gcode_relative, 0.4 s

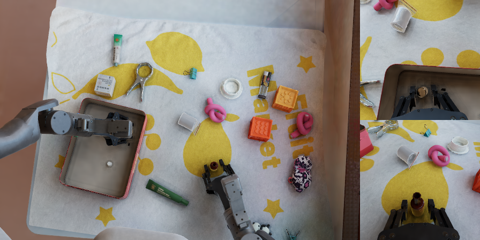R 308 -103 24, 79 43 -43, 48 -88 0, 37. L 373 144 26, 15 -63 -76, -99 -7 -13, 28. Camera 146 -32 1366, 20 3 -98, 14 -99 0

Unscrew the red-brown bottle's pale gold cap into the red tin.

T1 G91 G1 X-9.2 Y-3.8 Z6.2 A0.1 B0.0 C-0.1 S39.9
T2 G91 G1 X-0.3 Y1.1 Z4.5 A0.0 B0.0 C0.0 S30.4
